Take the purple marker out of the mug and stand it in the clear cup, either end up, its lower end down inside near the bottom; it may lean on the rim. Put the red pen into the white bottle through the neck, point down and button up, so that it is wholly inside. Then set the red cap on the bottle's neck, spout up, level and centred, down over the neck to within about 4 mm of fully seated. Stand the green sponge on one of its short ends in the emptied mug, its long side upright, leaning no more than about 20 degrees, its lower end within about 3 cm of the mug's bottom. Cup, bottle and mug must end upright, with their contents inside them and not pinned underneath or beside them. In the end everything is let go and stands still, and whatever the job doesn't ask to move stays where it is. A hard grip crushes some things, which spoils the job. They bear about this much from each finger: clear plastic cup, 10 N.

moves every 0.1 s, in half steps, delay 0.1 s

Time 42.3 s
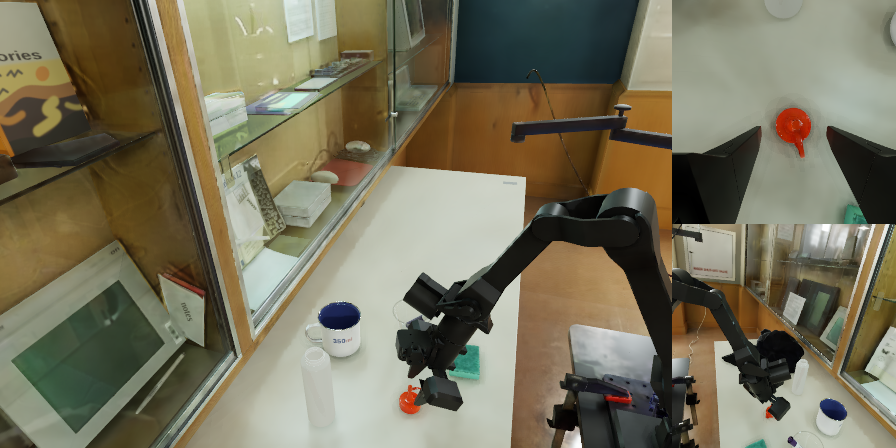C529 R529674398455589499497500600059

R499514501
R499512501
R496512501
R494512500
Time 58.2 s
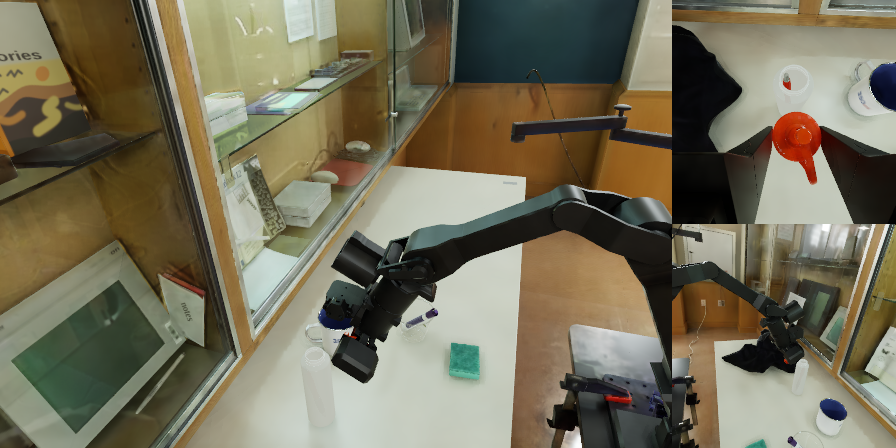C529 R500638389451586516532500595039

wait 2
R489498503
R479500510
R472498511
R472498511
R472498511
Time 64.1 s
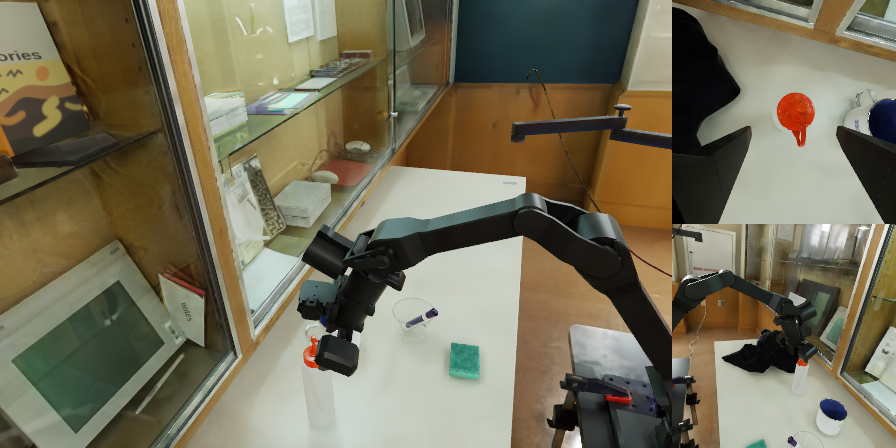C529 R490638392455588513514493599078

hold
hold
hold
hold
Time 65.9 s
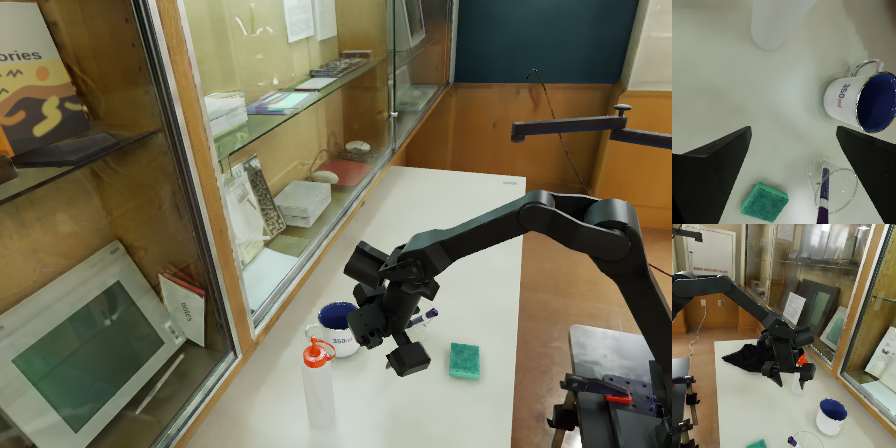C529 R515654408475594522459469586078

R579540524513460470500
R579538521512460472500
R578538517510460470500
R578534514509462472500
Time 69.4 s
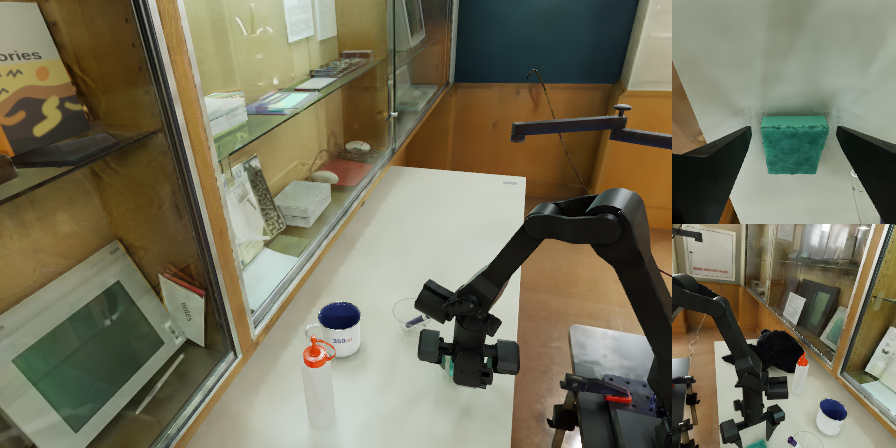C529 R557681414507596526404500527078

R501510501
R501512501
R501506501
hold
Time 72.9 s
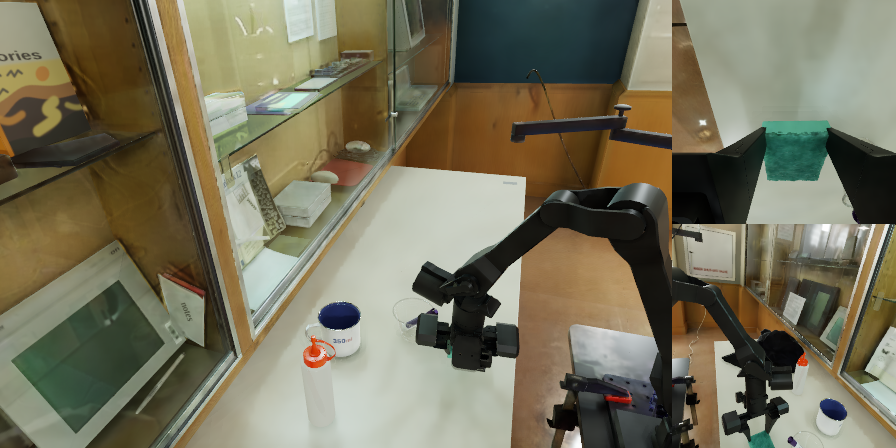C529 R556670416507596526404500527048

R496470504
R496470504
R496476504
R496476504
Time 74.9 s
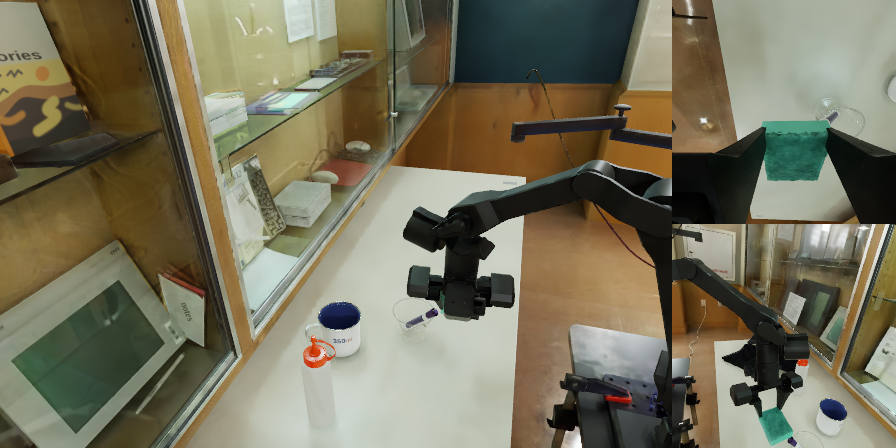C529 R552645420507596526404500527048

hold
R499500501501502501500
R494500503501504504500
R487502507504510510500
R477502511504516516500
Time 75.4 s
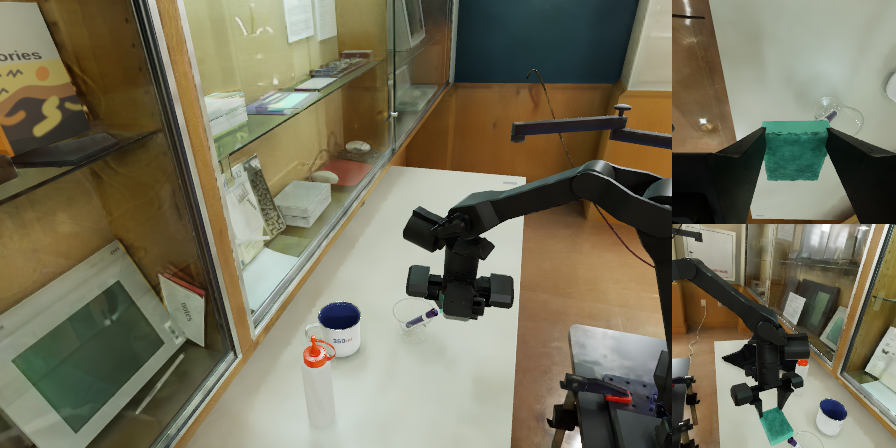C529 R552645421506596527404498528048

R470504515507522521500
R463504519508526526500
R459504521507530530500
R453502523507532533500
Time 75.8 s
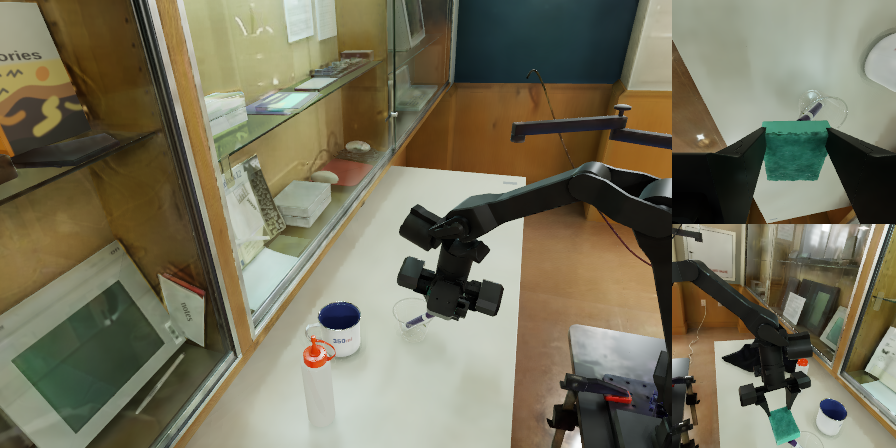C529 R545645424496595531411482543048

R447498526507534538500
R443496525505536542500
R440494525502538545500
R439490526499540548500
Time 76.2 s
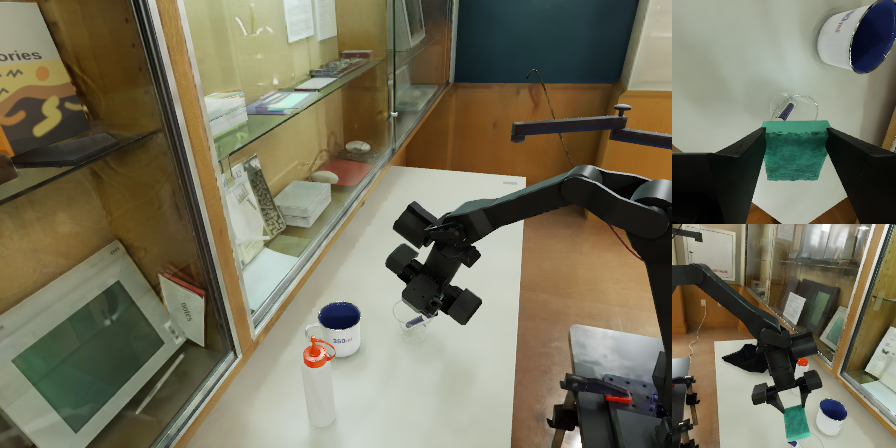C529 R535645430480590538432459561048

R437488527499540551500
R437480527498538555500
R437478525495536555500
R437478522491536556500
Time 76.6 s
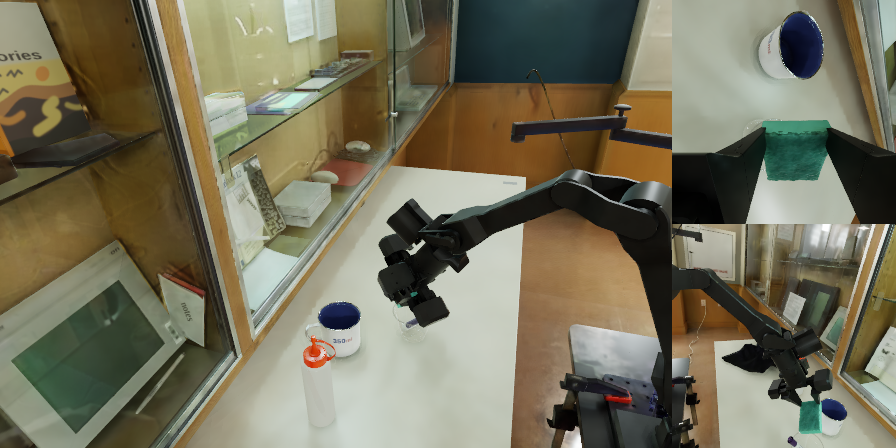C529 R523642436461580545469442575048

R439472520489534558500
R442470518487530558500
R445468515485526556500
R452468514484524555500
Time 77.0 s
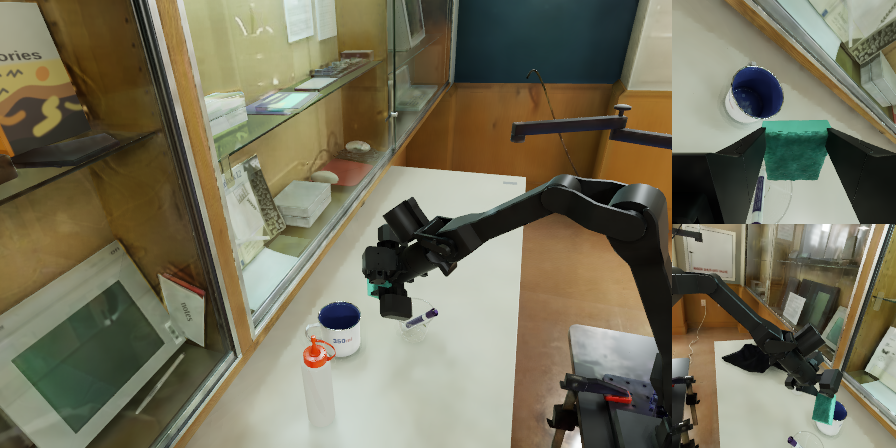C529 R512637440444565551510445583048

R455464514482522554500
R456464506481516552500
R459464504482514548500
R467466504482512545500
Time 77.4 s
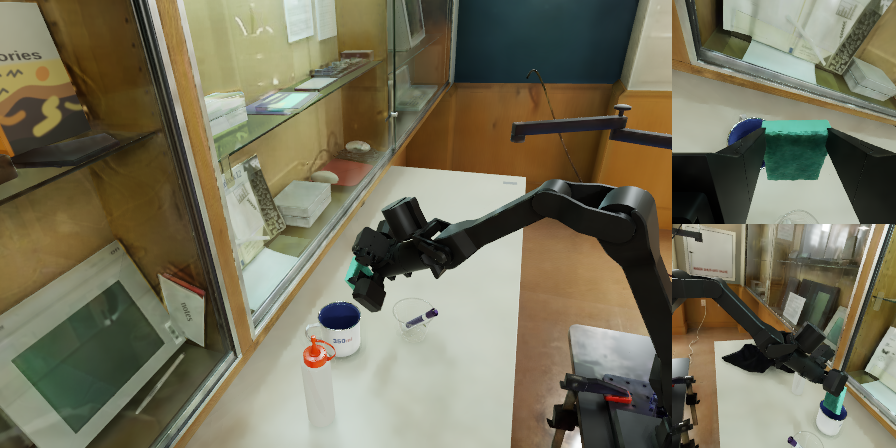C529 R503630442431549553540465585048

R470468501482508542500
R475472500484506538500
R477476500487506532500
R484480501487504527500
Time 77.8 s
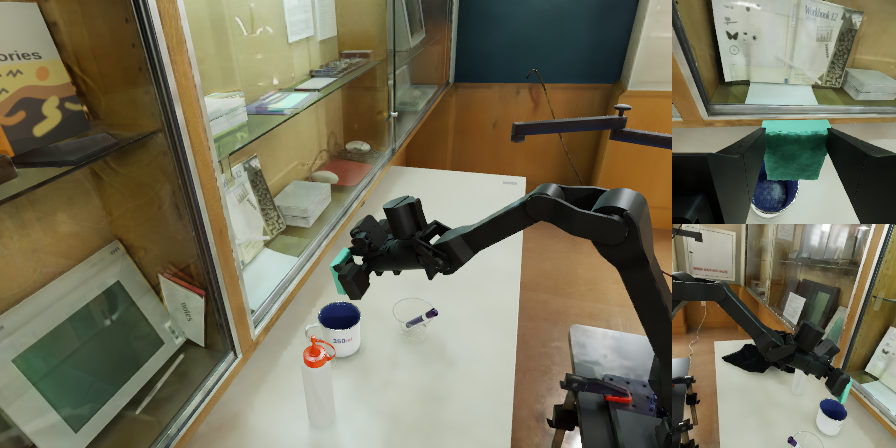C529 R498624443423534553552487584048

R489482500490502521500
R493488498493502515500
R496490499496502510500
hold
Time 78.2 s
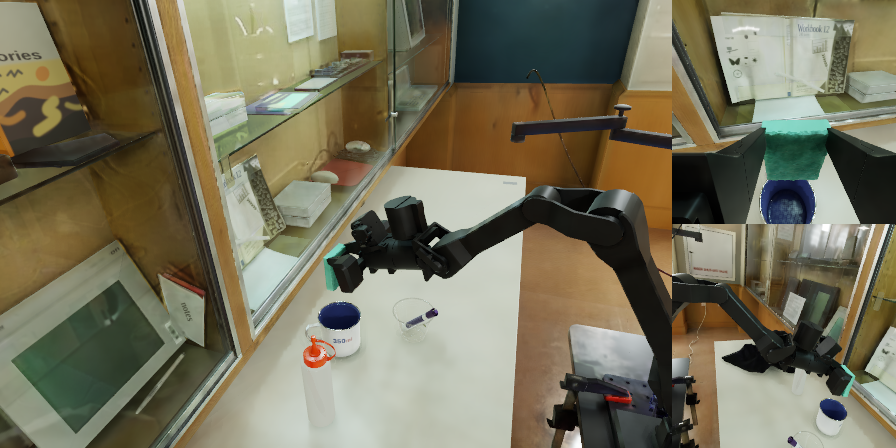C529 R495621442420527553555500584048

hold
hold
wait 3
R500514500
R499524501
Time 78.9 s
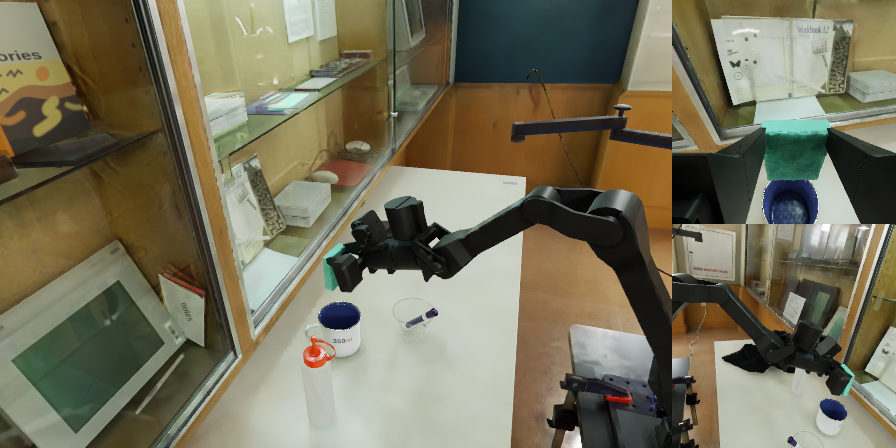C529 R495621442419527553555501584048

R500534500
R500532500
R500532500
R499530501
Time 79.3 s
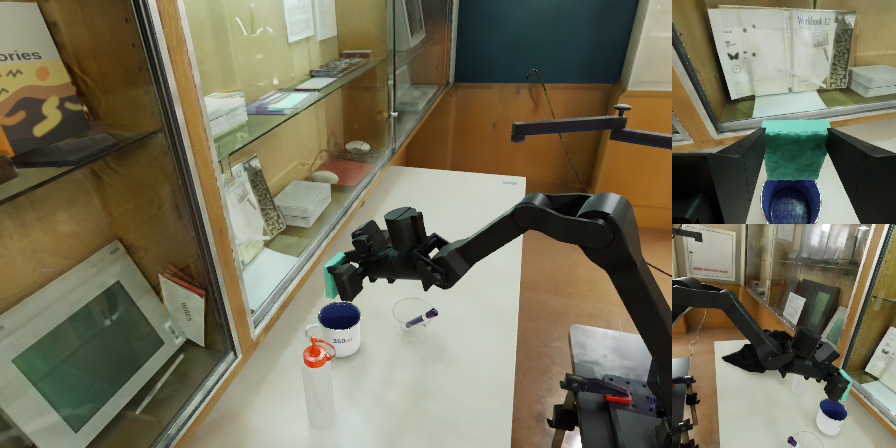C529 R495627442419527553555501584048

R500520500
R500522500
R500528500501500499500
R500532500
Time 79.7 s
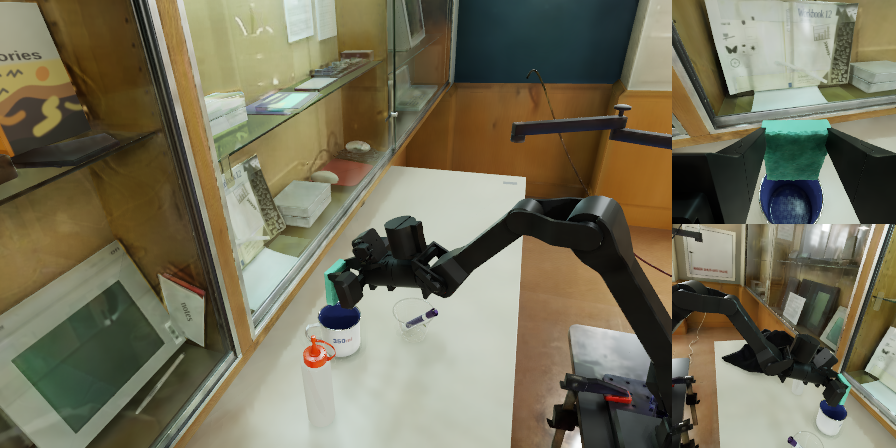C529 R495633442419527553555501584048

R500534500
R499530499
R499530501
R501522501
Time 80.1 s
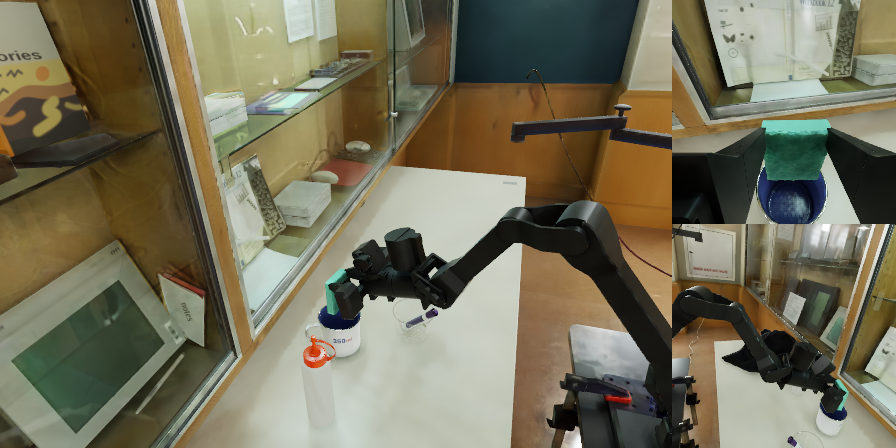C529 R495638442419527553555501584048

R500522500
R500526500
R499530499
R499528501
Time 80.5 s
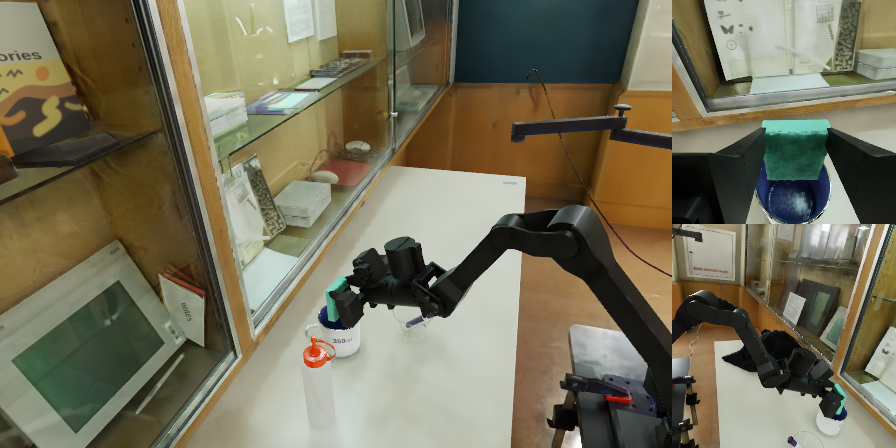C529 R495643442419527553555501584048

R499528501
R499524499
R500522500
R500520500
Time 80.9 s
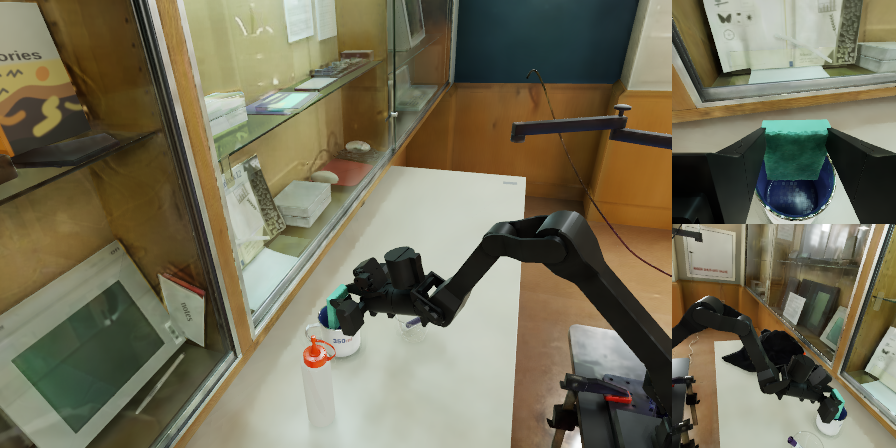C529 R495648442419527553555501584048

R499518499
R499516501
R499514501
R499512499
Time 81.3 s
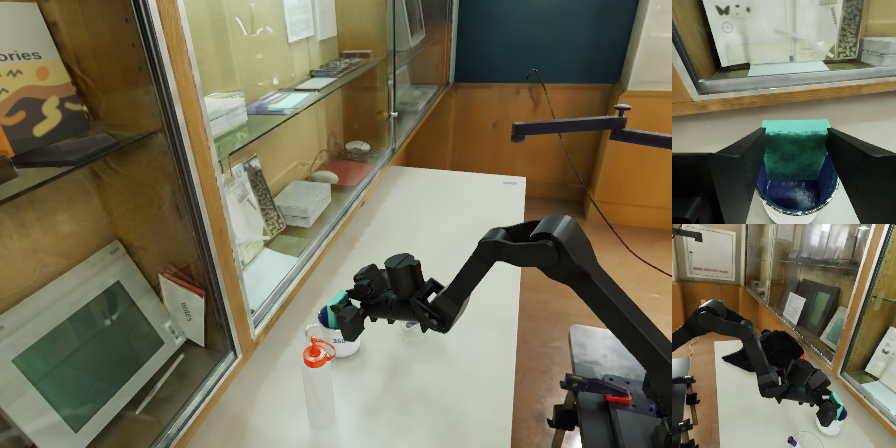C529 R495652442419527553555501584048

R499512499
R499510501
R500510500
R500508500
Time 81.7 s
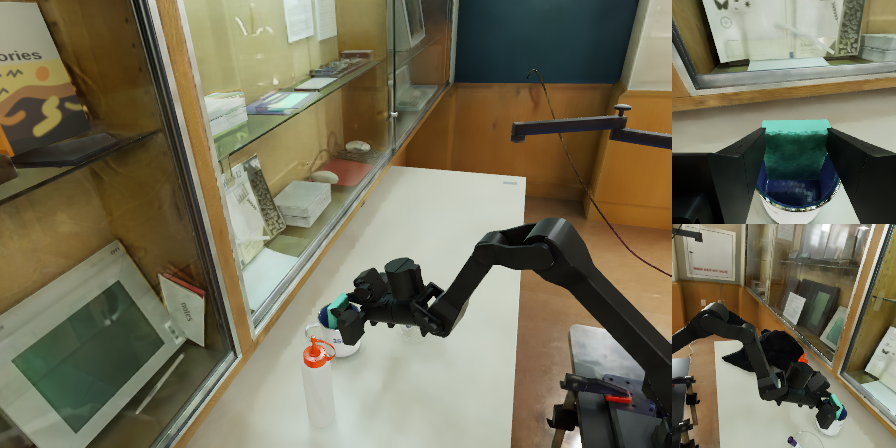C529 R495654442419527553555501584048

R500508500
R499510499
R500512500
R499510501
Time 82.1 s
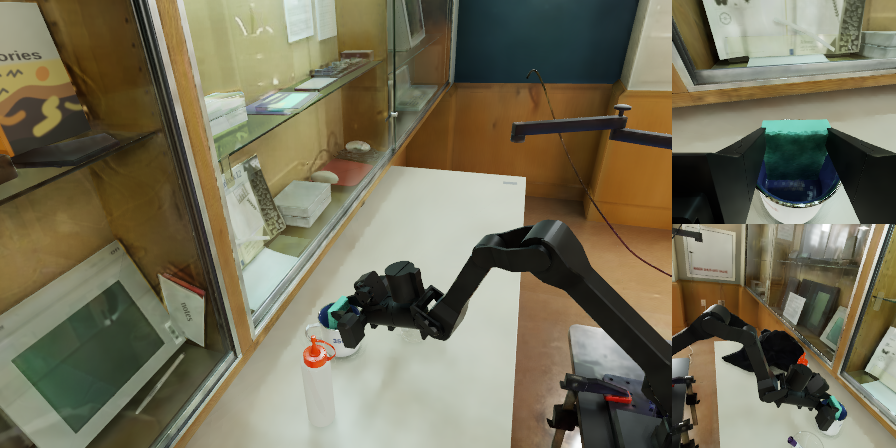C529 R495656442419527553555501584048

R499508501
R499508499
R500508500
R500508500
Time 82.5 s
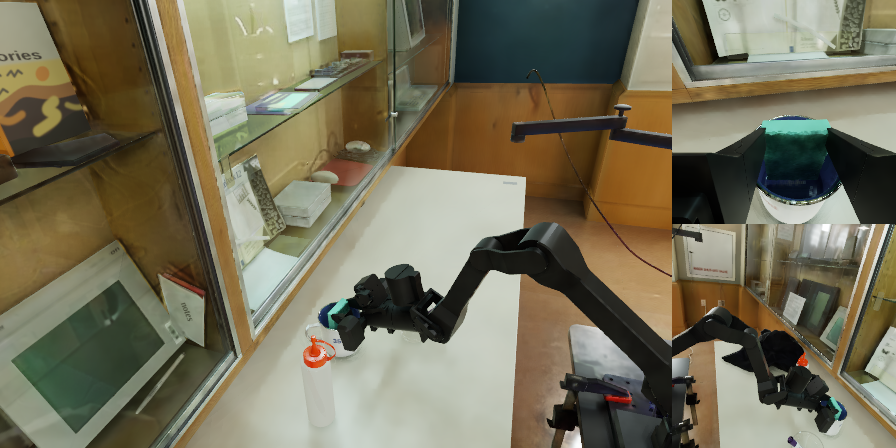C529 R495658442419527553555501584048

R500504500
hold
hold
hold
R499500501500500500519
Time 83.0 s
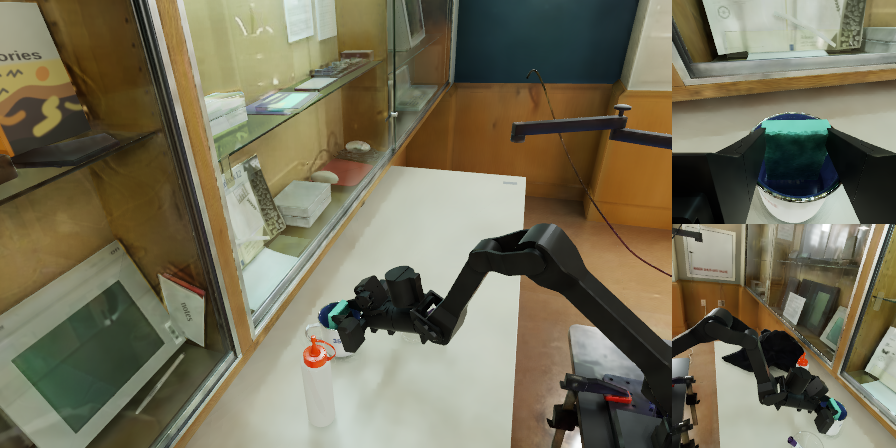C529 R495658442419527553555501584048

R500498500500500500519
R499500499500500500510
hold
hold
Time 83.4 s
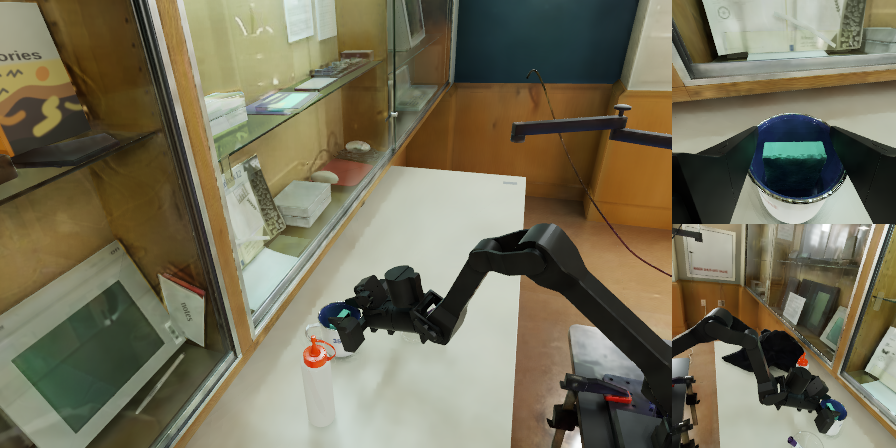C529 R495658442419527553555501584065

hold
hold
R503490500500500500508
R504476499500500500508
R506470497
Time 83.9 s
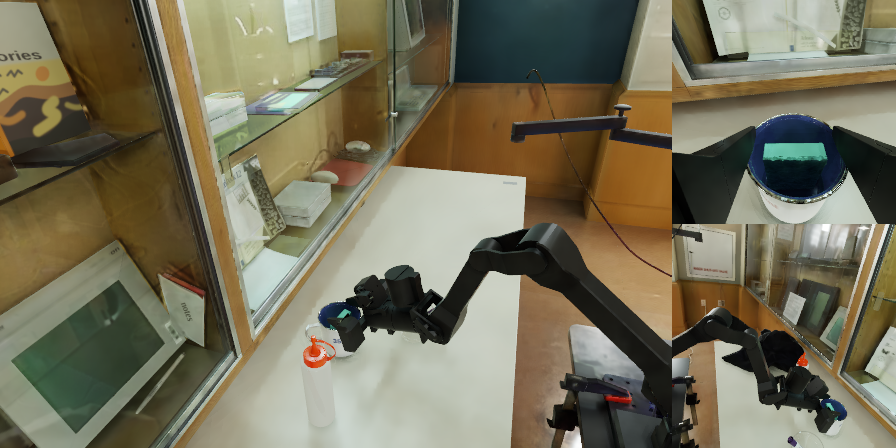C529 R495656442419527553555501584075

R504470496
R506468497
R503478497
R504480496501500499513
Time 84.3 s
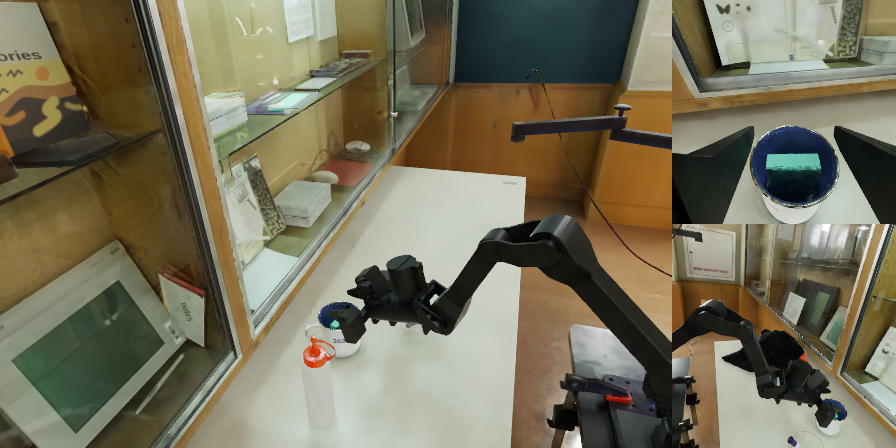C529 R496651441419527553555501584073

R507478493500500500513
R509472494500500500505
R507472493
R509472494
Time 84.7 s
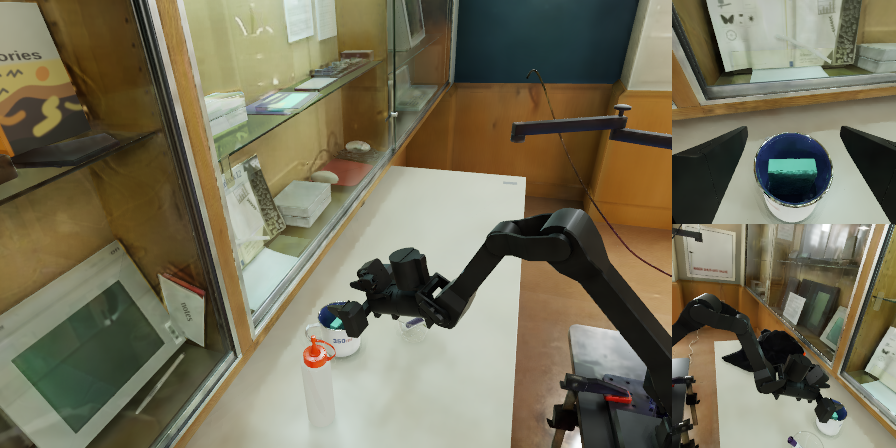C529 R497646440419527553555500584085

R504480496
R504492499
hold
hold
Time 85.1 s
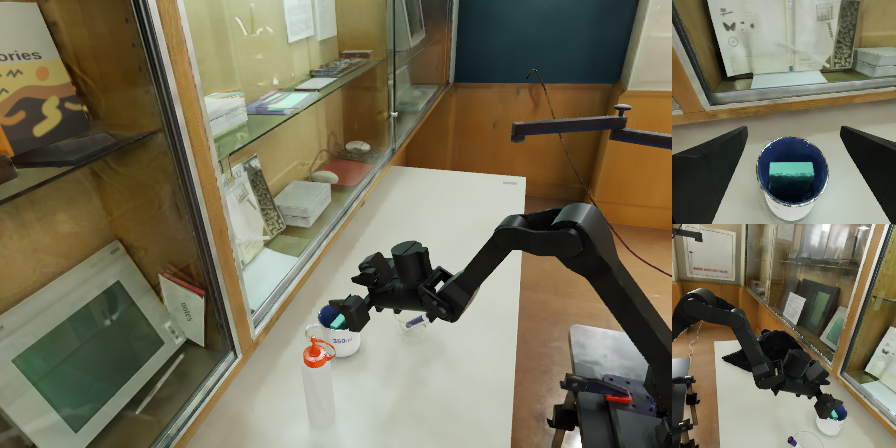C529 R498643440419527553555500584085

hold
hold
hold
hold
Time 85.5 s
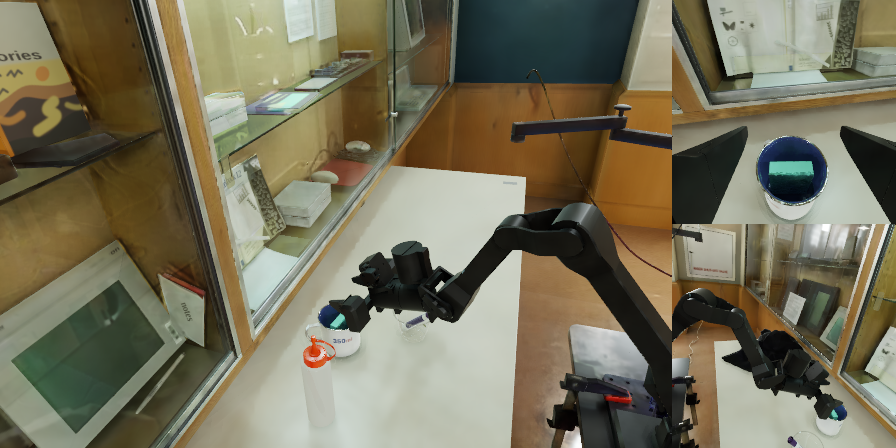C529 R498643440419527553555500584085

hold
hold
hold
hold
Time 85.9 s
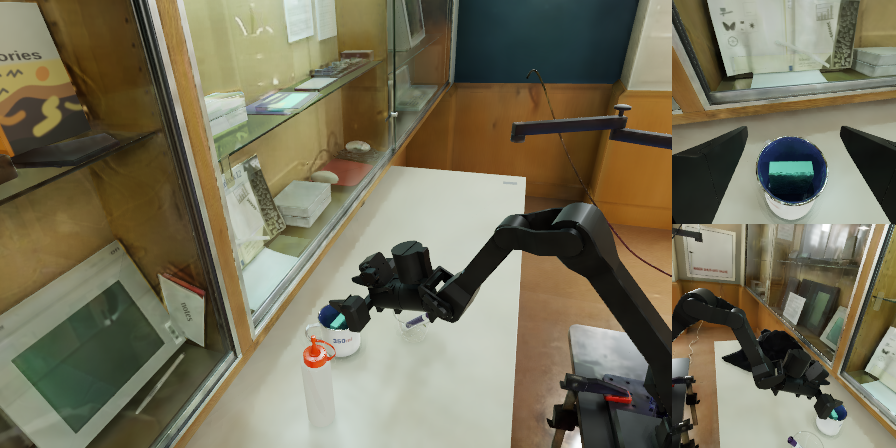C529 R498643440419527553555500584085

hold
hold
hold
hold
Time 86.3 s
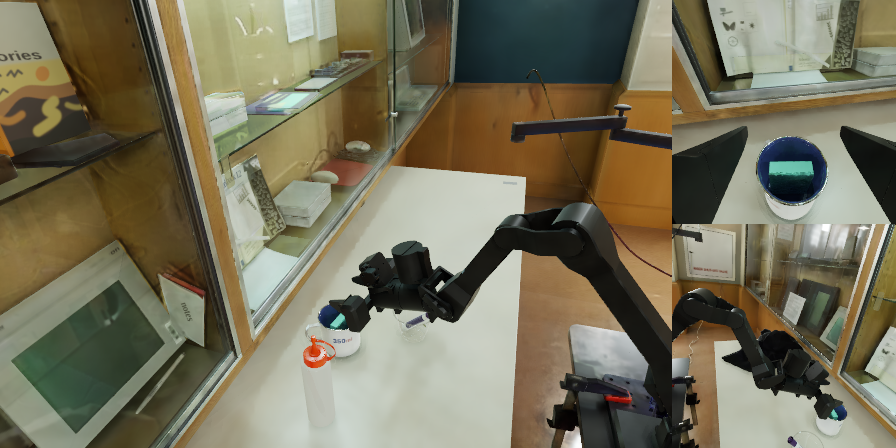C529 R498643440419527553555500584085

done
